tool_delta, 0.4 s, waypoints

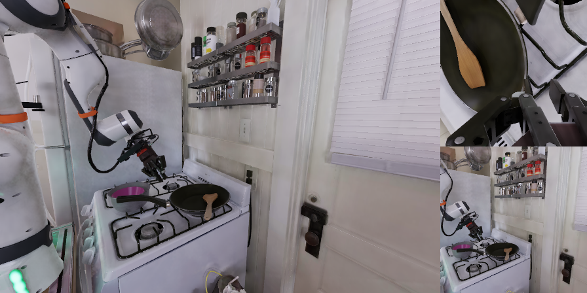R -260 284 720, 57 80 -16, -78 59 19, 26. Camera 442, 0 18 98, 100 -3 0

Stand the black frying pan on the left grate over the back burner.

R493484518505500502501
